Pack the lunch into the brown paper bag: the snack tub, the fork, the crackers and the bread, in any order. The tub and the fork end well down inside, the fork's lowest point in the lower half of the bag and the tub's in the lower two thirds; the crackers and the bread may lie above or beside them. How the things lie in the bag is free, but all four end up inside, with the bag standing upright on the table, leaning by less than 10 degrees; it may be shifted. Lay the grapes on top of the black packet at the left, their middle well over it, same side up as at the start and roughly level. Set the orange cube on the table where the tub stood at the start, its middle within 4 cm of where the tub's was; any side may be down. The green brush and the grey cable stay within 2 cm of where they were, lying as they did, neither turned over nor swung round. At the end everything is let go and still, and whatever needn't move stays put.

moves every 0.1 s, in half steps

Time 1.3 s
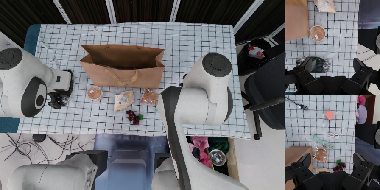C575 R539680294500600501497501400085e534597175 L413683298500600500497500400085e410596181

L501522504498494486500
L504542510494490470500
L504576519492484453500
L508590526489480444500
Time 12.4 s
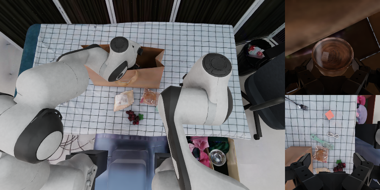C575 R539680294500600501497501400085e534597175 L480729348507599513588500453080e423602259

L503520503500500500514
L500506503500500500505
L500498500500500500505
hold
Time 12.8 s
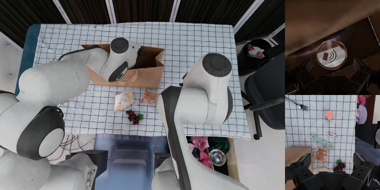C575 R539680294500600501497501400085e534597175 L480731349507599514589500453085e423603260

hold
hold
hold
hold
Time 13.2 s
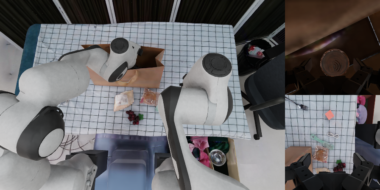C575 R539680294500600501497501400085e534596177 L480731348507599514588500453085e423603259

hold
R516514518496514501500 L499472499497494500500
R531528536493528504500 L494444497493488501500
R556550566487544507500 L489400494490480504500
R564558580481556506500 L488380492488474505500
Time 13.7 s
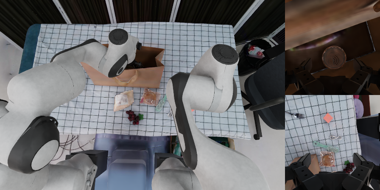C575 R547688302496600494471493404085e534592191 L479717348505599510593498464085e422599253

R569560586479560503460 L488372492486472505500
R568558587479560503460 L488376492486472505500
R568556585479560501460 L487376495488476505500
R571556582477560499466 L486376494491478505500
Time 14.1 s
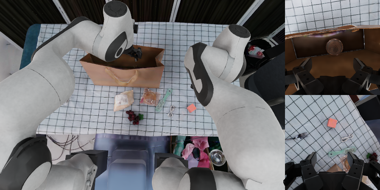C575 R562701319489598482432479430058e540591225 L476690346501600502599499483085e421594242

R569556586476558498475 L465384483494484503500
R569556586475558496485 L446396474496488501500
R571558585472558493494 L411434460499490501500
R568558585472558493500 L393462452500492500500
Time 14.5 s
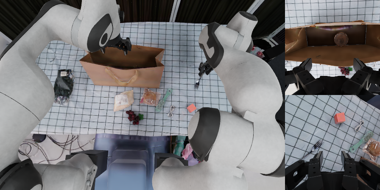C575 R577715337482594470408473472038e550604253 L462671340500600500600500492085e419591230

R561564577471556492500 L383488445500492500500
R556570569469556490500 L384492446501492499500
R545580557468554486500 L387494449501492499500
R538588549468554486500 L387498446500492500500
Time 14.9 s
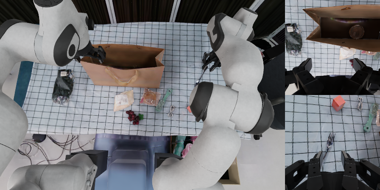C575 R588732349475588459404481518038e558627275 L438669329500600500600500498085e416589212

R526592533467552485500 L386502448500492500500
R520594525468548483500 L387506446500492500500
R509574516476534486500 L387510449500494500500
R502552511483524491500 L391512451500494500500
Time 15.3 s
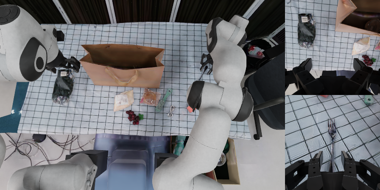C575 R591751353470581450413498549038e563652285 L414670318501600500600499504085e415591200

R501516504493512496500 L421508465501494501500
L443506474
R500494500 L476504489
L490502498
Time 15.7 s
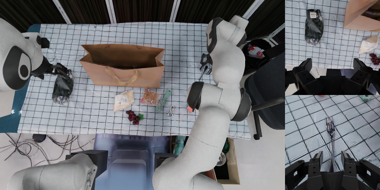C575 R591751353469581450415500552038e563656286 L404672314500600500600500506085e415592195

hold
hold
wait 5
R499506499
R499512499500496500500
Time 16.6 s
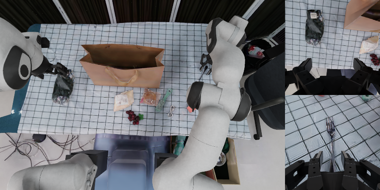C575 R591752353469581450414500552038e563656286 L404672314500600500600500506085e415592195

R499512499
R499514499
R501512499
R503512497
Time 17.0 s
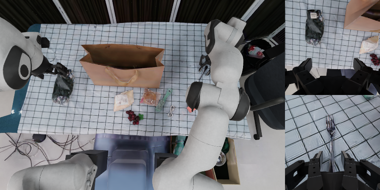C575 R590755353470581449414500551038e563657286 L404672314500600500600500506085e415592195

R501508499
hold
hold
hold
R500500500500500500462
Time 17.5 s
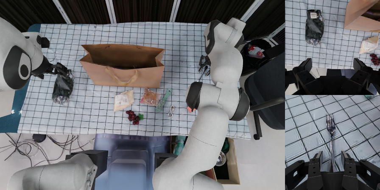C575 R590755353470581449414500551037e563657286 L404672314500600500600500506085e415592195

R500500500500500500462
R500498500500500500465
R500498500500500500475
R500498500500500500484
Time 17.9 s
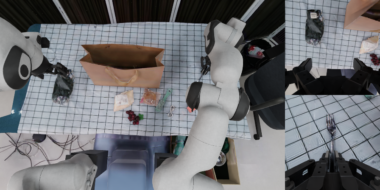C575 R591755353470581449414500551010e563657286 L404672314500600500600500506085e415592195

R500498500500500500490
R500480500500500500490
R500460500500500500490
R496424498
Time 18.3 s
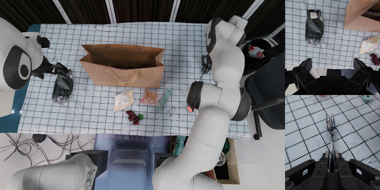C575 R591749353470581450414500551010e562653285 L404672314500600500600500506085e415592195

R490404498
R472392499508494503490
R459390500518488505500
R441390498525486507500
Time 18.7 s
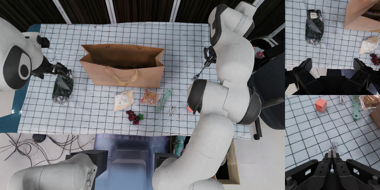C575 R584726354471585455411493545001e558636281 L404672314500600500600500506085e415592195

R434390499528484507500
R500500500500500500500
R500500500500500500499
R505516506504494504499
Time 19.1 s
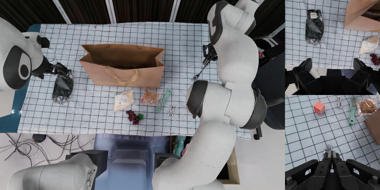C575 R581721354471587460409488540001e556627277 L404672314500600500600500506085e415592195

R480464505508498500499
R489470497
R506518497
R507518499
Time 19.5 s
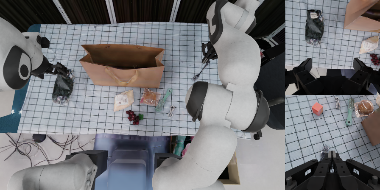C575 R579717354472588461409488539001e554624274 L404672314500600500600500506085e415592195

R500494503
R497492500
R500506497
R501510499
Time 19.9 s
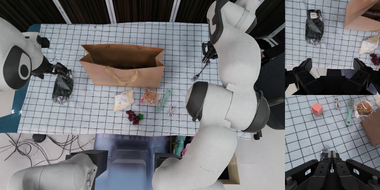C575 R579717354471588461409488539001e554624274 L404672314500600500600500506085e415592195

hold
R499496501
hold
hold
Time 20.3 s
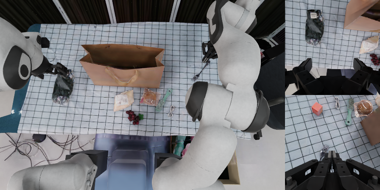C575 R579716354471588461409488539001e554623274 L404672314500600500600500506085e415592195

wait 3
R501506499507488496499
R503512500514476492499
R503518497525462485499
R503520494528452483499
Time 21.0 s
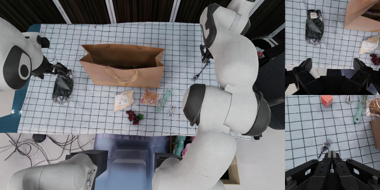C575 R580719355485594468402490517001e550618270 L404672314500600500600500506085e415592195

R507522493525446480499
R506526495522444480499
R506526497521444478499
R506524495519444477499
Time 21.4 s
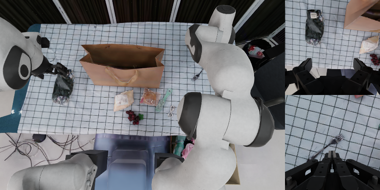C575 R581724355510598483404506474001e544609263 L404672314500600500600500506085e415592195

R506522495515442475499
R507522496511442474499
R507524496508442473499
R506522497505442473499
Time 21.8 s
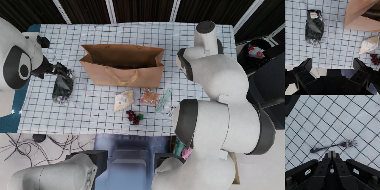C575 R582729355533594499427525436001e541605259 L404672314500600500600500506085e415592195

R507520499502442473499
R507520499500442473499
R504522499500444473499
R504524499498444474499
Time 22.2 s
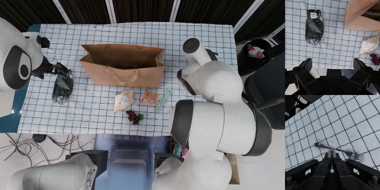C575 R583733354547587515466534412001e538605259 L404672314500600500600500506085e415592195

R504524502495448474499
R504522502495450474499
R503518503495454477499
R500520500495458480499
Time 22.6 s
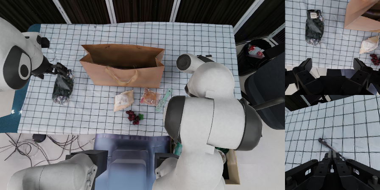C575 R584738354554579530506531405001e535607262 L404672314500600500600500506085e415592195

R503518500495460480499
R500516503496462481499
R500518503495466483499
R501516504494466481499
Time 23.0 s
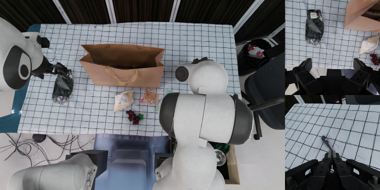C575 R585741354555572541536523410001e533610265 L404672314500600500600500506085e415592195

R500518503492462480499
R499520501494460479499
R499522501494458476499
R500524500493458471499
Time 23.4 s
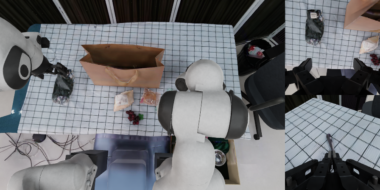C575 R586745355554565553565508424001e532613267 L404672314500600500600500506085e415592195

R500520500494468479499
R497516500496476484499
R499506501499488493499
hold
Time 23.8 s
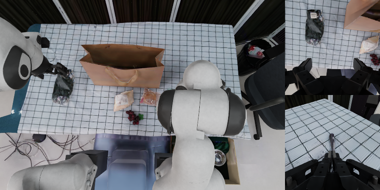C575 R586747355553561559575499434001e532614269 L404672314500600500600500506085e415592195

R496502498
R494500500
R496500498
hold
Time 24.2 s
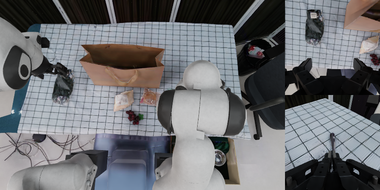C575 R586748355552561559575500434001e532614269 L404672314500600500600500506085e415592195

hold
hold
hold
hold
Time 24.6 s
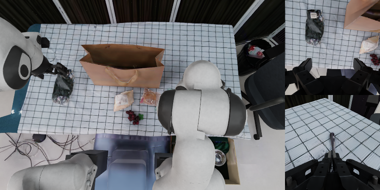C575 R586748355552561559575500434001e532614269 L404672314500600500600500506085e415592195

hold
hold
R501506501500498500537
R503512503500498500537
R504512504500500500535
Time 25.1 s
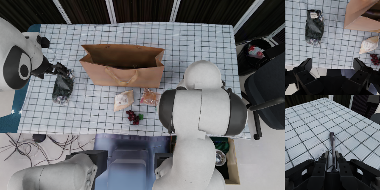C575 R586749354552561559576499434017e533614269 L404672314500600500600500506085e415592195

R503512506500500500526
R501514507500500500516
R503512503500500500507
R503514503
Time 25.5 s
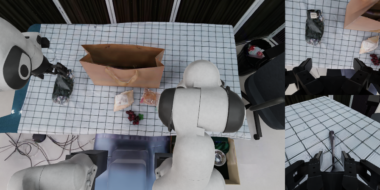C575 R587751355552561559576499434038e533616271 L404672314500600500600500506085e415592195

R501512504
R501512504
R501514504
R500514503
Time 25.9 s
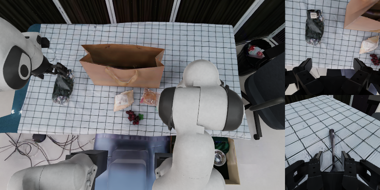C575 R587753355552561559576499434038e533617272 L404672314500600500600500506085e415592195

R500510503
R500510503
R500510503
R500512503
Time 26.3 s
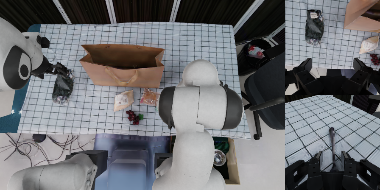C575 R587755355552561559576499435038e533618273 L404672314500600500600500506085e415592195

R501512501
R500508503
R500508503
R500500500
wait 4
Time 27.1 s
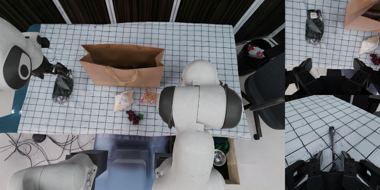C575 R587755355552561559576499435038e533619273 L404672314500600500600500506085e415592195

R501502499500500500462
R503502497500500500462
R504502496500500500465
R506504495500500500474
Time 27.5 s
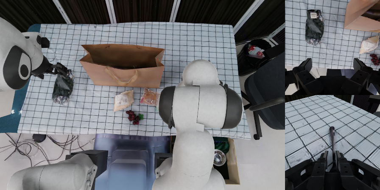C575 R586755355552561560576499435012e533619273 L404672314500600500600500506085e415592195

R504502496500500500484
R503502497500502500493
R501482499500502500493
R501464499499500499493
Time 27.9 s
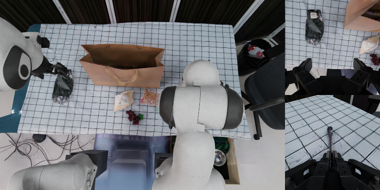C575 R587753355552561560576499435007e534617271 L404672314500600500600500506085e415592195

R496426498
R492404497
R476392498497502500493
R468394497494502500493
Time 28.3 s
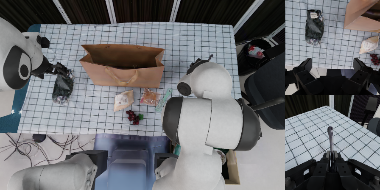C575 R584733355552562559576499435007e534606259 L404672314500600500600500506085e415592195

R459404500494500500493
R458412498494500500493
R461420496492500500493
R460422499490502501493
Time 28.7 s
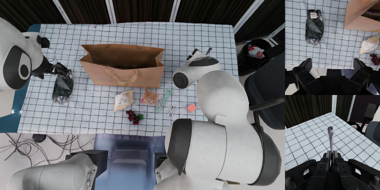C575 R575714356551564557576496436007e536596244 L404672314500600500600500506085e415592195

R462422500491502503493
R460422499491500503493
R455414498490500504493
R453408497489500502493
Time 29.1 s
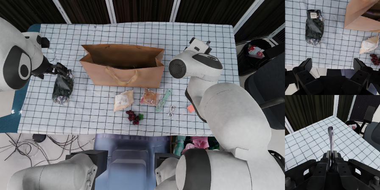C575 R566696356549569553577494436007e540592229 L404672314500600500600500506085e415592195

R446400498484500507493
R442394499483500508493
R438386501478500512493
R435386500477500513493
